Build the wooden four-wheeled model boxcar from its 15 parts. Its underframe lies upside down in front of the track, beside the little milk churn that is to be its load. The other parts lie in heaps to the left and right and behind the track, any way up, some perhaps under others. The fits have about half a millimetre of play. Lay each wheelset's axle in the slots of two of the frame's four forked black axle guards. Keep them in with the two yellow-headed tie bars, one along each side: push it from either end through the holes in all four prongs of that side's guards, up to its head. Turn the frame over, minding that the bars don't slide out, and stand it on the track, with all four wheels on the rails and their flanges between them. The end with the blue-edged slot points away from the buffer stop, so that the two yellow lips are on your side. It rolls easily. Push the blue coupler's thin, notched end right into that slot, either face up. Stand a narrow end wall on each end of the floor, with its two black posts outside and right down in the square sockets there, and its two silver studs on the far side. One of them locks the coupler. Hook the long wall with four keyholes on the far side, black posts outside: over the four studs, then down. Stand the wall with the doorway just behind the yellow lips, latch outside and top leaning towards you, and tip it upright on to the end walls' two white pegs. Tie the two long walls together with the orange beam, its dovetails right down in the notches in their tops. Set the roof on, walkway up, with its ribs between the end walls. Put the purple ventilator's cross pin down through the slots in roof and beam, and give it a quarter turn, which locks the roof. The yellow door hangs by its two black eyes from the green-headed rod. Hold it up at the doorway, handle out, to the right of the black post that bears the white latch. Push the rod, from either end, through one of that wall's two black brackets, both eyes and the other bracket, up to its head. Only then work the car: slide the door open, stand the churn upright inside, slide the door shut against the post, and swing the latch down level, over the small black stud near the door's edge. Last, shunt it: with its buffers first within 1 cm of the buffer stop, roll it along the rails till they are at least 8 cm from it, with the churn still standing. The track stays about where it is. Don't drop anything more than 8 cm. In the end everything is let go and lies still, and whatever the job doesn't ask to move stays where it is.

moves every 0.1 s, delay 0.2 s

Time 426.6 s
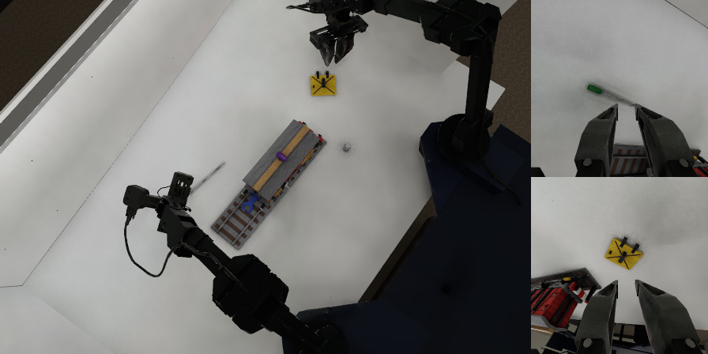C578 R539800392498593463588519543023 L442806303491590543537463585024

R493505511490515491500 L484495489508517506500
R494505509490515491500 L485496489508517506500
R496504506490515491500 L485498489508518506500
R497505504490515490500 L484498490508518506500
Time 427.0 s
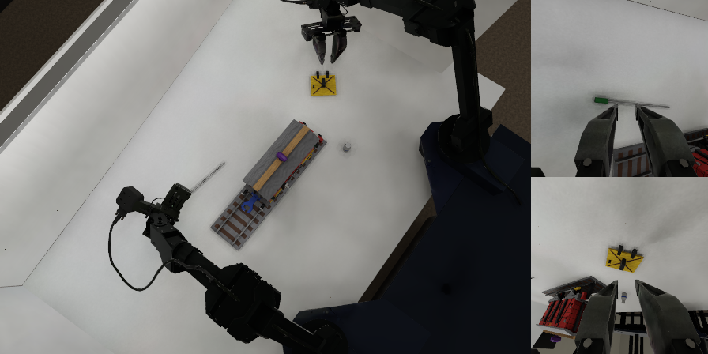C578 R537804394503586450597510524023 L438805299496585553560459569024

R498508498492512492500 L483499491508518506500
R498511493494510494500 L483498491508518506500
R499505496497506498500 L484499491508518506500
L484498492508519507500
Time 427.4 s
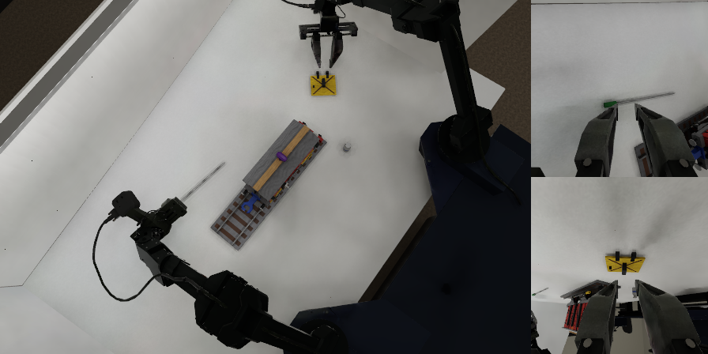C578 R536809393505580440600500509023 L435805296504580559575459551024

R500495501 L484499491508519507500
R501494502 L485499491509519507500
R501494502 L485500492509519507500
R501495502 L485499492509519507500
